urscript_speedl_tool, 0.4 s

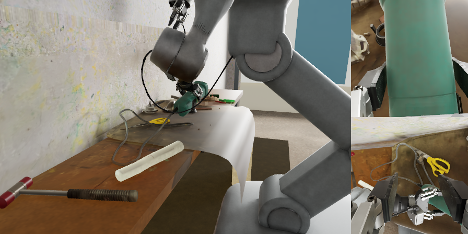R -16 -79 1269, -45 81 -37, 27 52 81, 48. L 73 222 1198, 25 65 72, 86 18 -47, 65. Camera 325, 0 25 97, 100 0 0

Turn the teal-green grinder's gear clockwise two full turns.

speedl(in_tool([0.000, -0.001, 0.000, 0.00, 0.00, 0.00]), a=5) # right
rq_move(132) # right
speedl(in_tool([-0.027, 0.027, 0.092, -0.25, -0.39, 0.03]), a=5) # left
rq_move(194) # left
